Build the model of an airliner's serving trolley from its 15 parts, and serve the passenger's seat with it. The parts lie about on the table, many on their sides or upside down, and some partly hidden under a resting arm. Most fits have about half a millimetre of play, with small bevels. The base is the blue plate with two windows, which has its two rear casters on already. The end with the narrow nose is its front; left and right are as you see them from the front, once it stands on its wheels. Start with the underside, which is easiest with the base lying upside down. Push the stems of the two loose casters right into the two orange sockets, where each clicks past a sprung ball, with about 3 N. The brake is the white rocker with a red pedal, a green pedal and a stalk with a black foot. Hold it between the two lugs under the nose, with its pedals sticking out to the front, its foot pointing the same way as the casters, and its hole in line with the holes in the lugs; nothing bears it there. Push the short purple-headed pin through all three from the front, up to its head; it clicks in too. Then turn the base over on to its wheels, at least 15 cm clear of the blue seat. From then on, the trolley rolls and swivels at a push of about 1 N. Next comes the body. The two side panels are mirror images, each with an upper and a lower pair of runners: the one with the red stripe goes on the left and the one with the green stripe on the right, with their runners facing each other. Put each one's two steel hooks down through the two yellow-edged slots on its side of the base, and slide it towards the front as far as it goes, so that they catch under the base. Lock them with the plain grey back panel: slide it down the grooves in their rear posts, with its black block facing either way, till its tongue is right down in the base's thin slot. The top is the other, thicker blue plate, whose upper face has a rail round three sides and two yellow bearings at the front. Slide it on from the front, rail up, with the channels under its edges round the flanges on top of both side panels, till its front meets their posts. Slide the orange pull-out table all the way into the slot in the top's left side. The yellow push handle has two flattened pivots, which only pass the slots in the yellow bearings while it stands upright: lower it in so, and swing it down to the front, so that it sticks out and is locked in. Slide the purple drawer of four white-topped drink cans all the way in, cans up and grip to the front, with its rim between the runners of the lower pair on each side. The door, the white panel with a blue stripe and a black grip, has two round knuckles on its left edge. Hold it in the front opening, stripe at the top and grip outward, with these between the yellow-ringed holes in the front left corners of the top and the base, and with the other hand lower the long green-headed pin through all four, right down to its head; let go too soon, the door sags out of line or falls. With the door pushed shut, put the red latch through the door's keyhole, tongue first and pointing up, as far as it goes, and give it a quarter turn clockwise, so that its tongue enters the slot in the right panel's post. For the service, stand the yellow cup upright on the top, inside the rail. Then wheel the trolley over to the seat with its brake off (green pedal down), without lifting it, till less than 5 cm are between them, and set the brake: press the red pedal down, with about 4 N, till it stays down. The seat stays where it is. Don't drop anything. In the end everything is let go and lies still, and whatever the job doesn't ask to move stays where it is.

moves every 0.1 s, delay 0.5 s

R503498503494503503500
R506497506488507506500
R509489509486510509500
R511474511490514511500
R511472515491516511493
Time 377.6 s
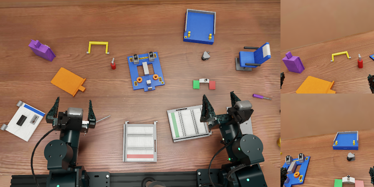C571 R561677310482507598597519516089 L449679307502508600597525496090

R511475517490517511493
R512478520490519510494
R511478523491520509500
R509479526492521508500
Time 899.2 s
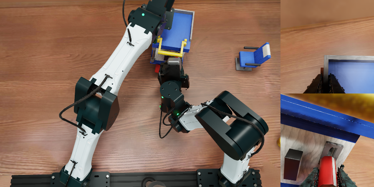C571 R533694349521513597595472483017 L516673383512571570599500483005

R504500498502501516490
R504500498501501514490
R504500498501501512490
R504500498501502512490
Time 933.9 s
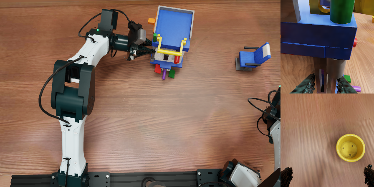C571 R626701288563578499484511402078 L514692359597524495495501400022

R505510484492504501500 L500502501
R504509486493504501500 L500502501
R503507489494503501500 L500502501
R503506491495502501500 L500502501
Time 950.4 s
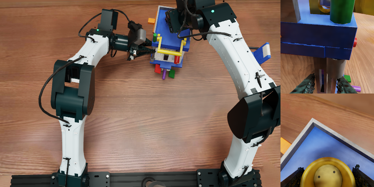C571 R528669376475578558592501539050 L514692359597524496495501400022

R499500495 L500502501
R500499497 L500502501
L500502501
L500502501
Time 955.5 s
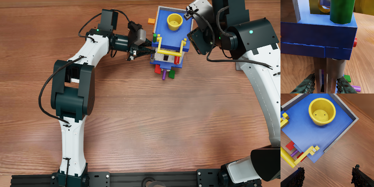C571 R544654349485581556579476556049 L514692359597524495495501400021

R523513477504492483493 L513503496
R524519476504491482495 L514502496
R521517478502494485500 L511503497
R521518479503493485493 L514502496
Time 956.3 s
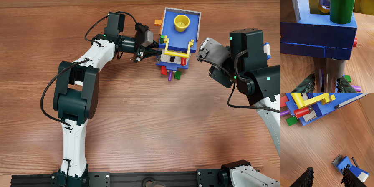C571 R559662330499580560552449568030 L520692357597525496496501400021

R518541481502490479494 L522502494
R515543484502491480493 L522502494
R514543485501492481500 L522502494
R511543488501493482500 L523502494499498501500
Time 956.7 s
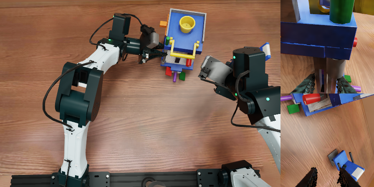C571 R564670325503576564538439570020 L525692356597524497496501400021

R509542490501493483500 L523502493
R506541491500493484495 L523502493499498501500
R503540492500493485495 L523502493
R502529492499495488500 L523502492499498501500
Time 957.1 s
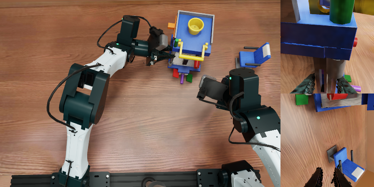C571 R568683320509572568519431570009 L532692354597525497497501400021

R504520491497498491500 L524502492
R503510493498500495500 L523502492
R502507494499500497500 L523502492
R501507494 L523502491499501500500
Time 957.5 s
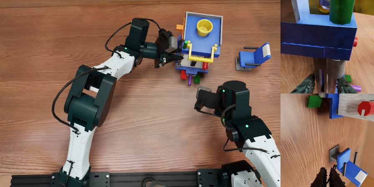C571 R570695320514568572504427568001 L540692352597525499499501400021

R501507494 L524502491
R501505495 L524502491499502499500
R501502497 L524502491499503498500
L523502491499503498500
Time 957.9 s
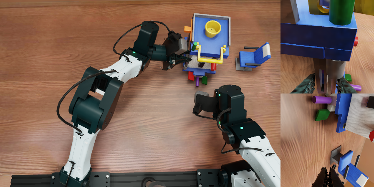C571 R571699319516568572497428569000 L547692351596526503503501400021

L523502492499503499500
L521502492499504499500
L519502493500504499500
L515502493500504498500
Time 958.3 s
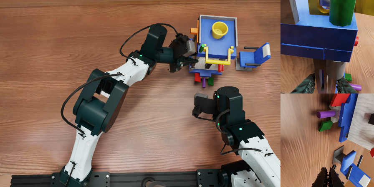C571 R571701318517569571495429570000 L553692349596527506505501400021

L514502493500504498500
L514502493499505499500
L513502493500505499500
L513501493500505498500
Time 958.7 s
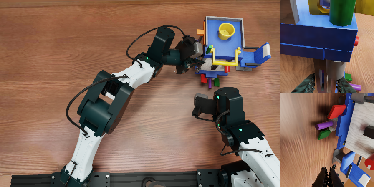C571 R571701318517568571495428570000 L558692348596527507507501400021

L512501493500505499500
L511502493500505499500
L511502494500506499500
L509502494500506498500
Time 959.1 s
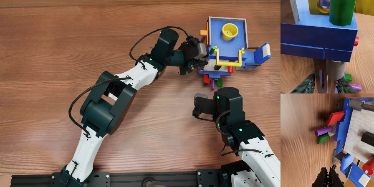C571 R571701318517568571495428570000 L561692348596527508508501400021

L508501494500506498500
L507502493500506499500
L507502493500506499500
L507502494500506499500
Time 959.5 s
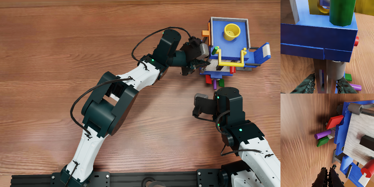C571 R571701318517568571495428570000 L562692347596527509509501400021

L505501494500505499500
L503501494500504499500
L501501495500503499500
L501501495500503500500
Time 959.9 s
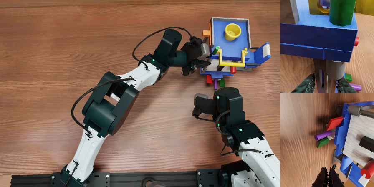C571 R571701318517568571495428570000 L563692348596527508508501400021

L501502496
L501500497
L501500498
L500500498
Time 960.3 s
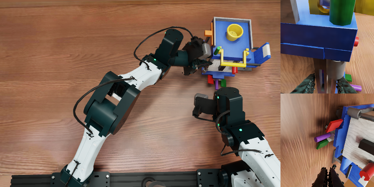C571 R571701318517568571495428570000 L564692347596526507507501400021

L500500498
hold
hold
hold
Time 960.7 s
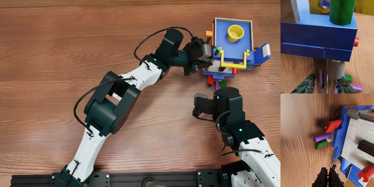C571 R571701318517568571495428570000 L564692347596526505505502400021

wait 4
L500500499500501500519
L500500499499501500519
L501494500501500498511
L500477504504499496500
L500473505505499495500
L500475505504499496500
L499477504503499497500
L499478504503499497500
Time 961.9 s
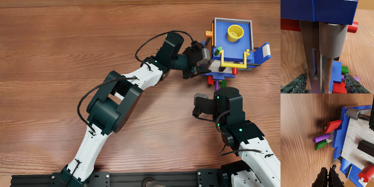C571 R571701318517568571495428570000 L564699345595530502503496400039

L493480504503499497500
L488485503
L482494501
L476499503
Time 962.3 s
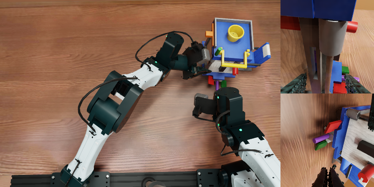C571 R571701318517568571495428570000 L565699345596529502503498400040

R498501505 L469500505
R496502510 L465497505
R494506516 L463494504
R493506520 L462494503
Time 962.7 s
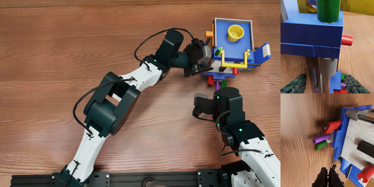C571 R571701318517568571495428570000 L564692345597526503503501400040

R493503524501501499500 L462495502
R493497528 L465498502
R496494523502502499500 L475500500
R499496523502502499500 L486503499
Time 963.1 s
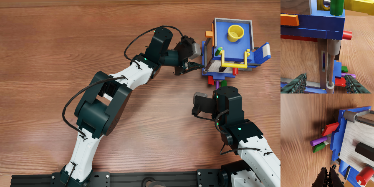C571 R570701319517568572495428569000 L555689346597526504505500400040

R500496524503502499500 L494506497
R501497522502502499500 L497508498
R502497520502502499500 L496508499
R502496519502502499500 L496508499
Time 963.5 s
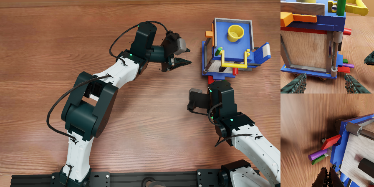C571 R567706324516569571495429570000 L543686348597525505505500400040

R502496518 L497508499
R503496517 L497506500
R504496518 L497505501
R505497518 L498504501
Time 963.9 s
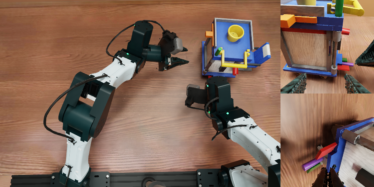C571 R566707329516569571495429570000 L541685348597525504504501400040

R506497517 L499503500
R505496514 L500503500
R504495512 L500503500
R504494511 L501502500
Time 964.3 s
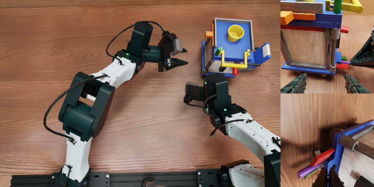C571 R565708332516568571495428570000 L541686347597525504503501400040

R504494511 L501502500
R504494511
R504494511
R503495508
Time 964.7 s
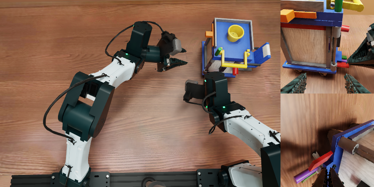C571 R566709333516568571496428570000 L540686347597526504504501400040

R502497504
R501499502
hold
hold
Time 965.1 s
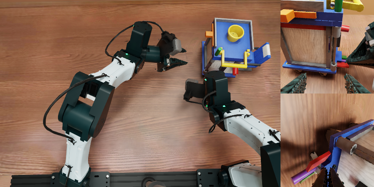C571 R566709335516568572496428569000 L540686347597526504504501400040

hold
hold
R501505500
R501511500500499500500
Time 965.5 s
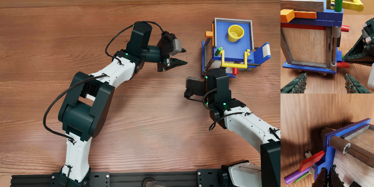C571 R567708336517567572495428569000 L540686347597526504504501400040

R502517498
R502522493497498500500
R502525488495498500500
R501526485494498499500
R500525485494498499500
R499524485494499499500
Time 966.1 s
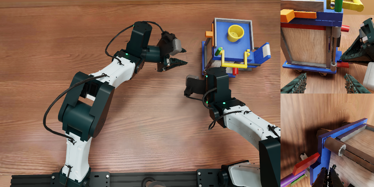C571 R567708338517565574496425567000 L540686347597526504504501400040

R499524484494499499500
R499523484494499500500
R499523484495499500500
R499524483494499499500
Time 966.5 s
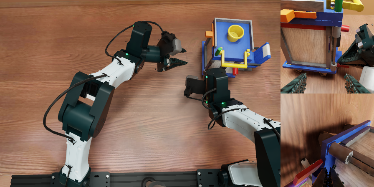C571 R567711339516565574495425566000 L540686347597526504504501400040

R500524482493499499500
R501526481493500499500
R501528481493500498500
R501526480493500498500
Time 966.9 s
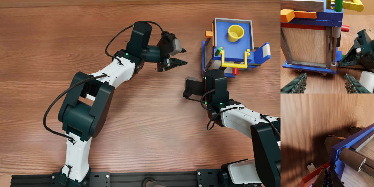C571 R567714339515566574495426567000 L540686347597526504504501400040

R501523482494501498500
R502525482494501498500
R503524482493501498500
R504521480493502498500
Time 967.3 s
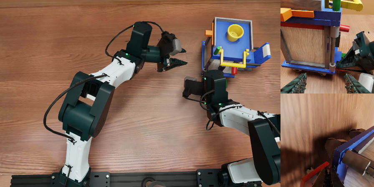C571 R566716340514565575495425566000 L540687347597526504504500400040

R505519480493502498500
R505519480493502498500
R505519480493502498500
R505519480493502498500
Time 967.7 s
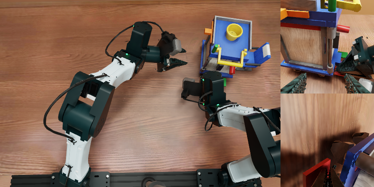C571 R565718340513565575495425566000 L540687347597526504504500400040

R505517483494502498500
R505513486495502498500
R505512487495502498500
R504512488495501498500
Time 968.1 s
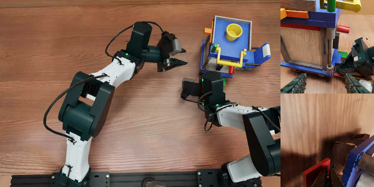C571 R564719340513565575494425566000 L540687347597526504504500400040

R504511489496501499500
R504511489496501499500
R504511490496501499500
R504511490496501499500
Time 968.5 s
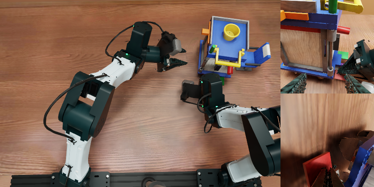C571 R564720339513566574494426567000 L540687347597526504504500400040

R504510491496501499500
R504510491496501499500
R504510491496501499500
R504510492496501499500
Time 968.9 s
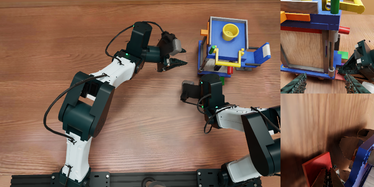C571 R565720338514565574494426567000 L540687347597526504504500400040

R504510492496501499500
R504510491496501499500
R504510492496501499500
R504510492496501499500
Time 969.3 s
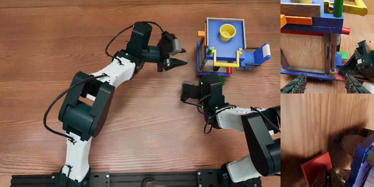C571 R564720338513565574494426567000 L540687347597526504504500400040

R504510491496501499500
R504510491496501499500
R504510492496501499500
R504508492496501499500
R503506493496501499500
R502505494496501499500
R502503495496501499500
R501501496496501499500
R500500497497501499500
R499497496
R499494496
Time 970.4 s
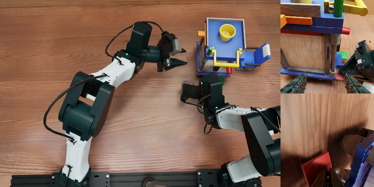C571 R565720338514566574495426567000 L540687347597526504504500400040

R499491494
R499488493
R501481488
R503474485503500501500
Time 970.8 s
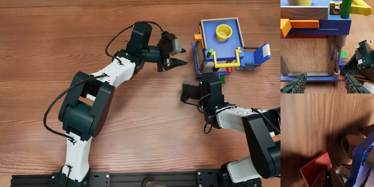C571 R565720337515567572494428569000 L541687347597526504504500400040

R503465485506499502510
R502457489509499503510
R502455489510499503517
R503457488509498503511
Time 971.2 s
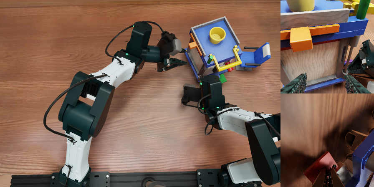C571 R566721332517571568494432573000 L541687347597526504504500400040

R503458487509498503515
R504459487509498503510
R501467496508498503505
R497476504508497503500
